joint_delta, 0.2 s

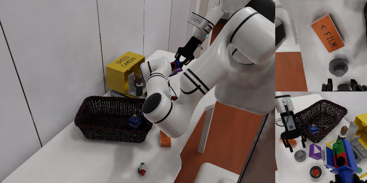R joints 74 45 -28 121 -78 -24 -27, 291 -153 186, 34 55 -77, 90 -44 9, 28. L joints -27 -92 -51 -102 -66 64 39, 234 46 73, -1 -50 -87, 100 -2 0, 44. Camera -50 783 731, 42 -70 -58, -86 -51 0

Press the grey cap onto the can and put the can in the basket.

R500500500500500500500472 L499498501501502500500501
